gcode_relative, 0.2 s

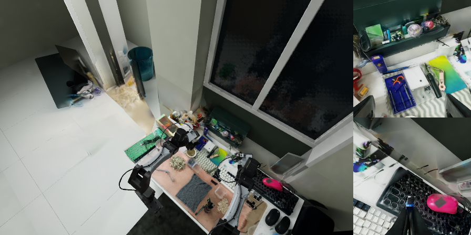R 547 -118 253, 73 6 -68, 46 -78 43, 5. L 457 238 255, 85 -22 -47, -28 -96 -5, 64. Camera -39 -81 1301, 41 42 -81, 71 -70 0

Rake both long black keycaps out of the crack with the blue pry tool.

T1 G91 G1 X13.0 Y-18.5 Z3.4 A3.8 B-1.0 C-4.1 S0.0
T2 G91 G1 X10.2 Y-21.2 Z-2.5 A-0.6 B-3.5 C-3.5 S63.1
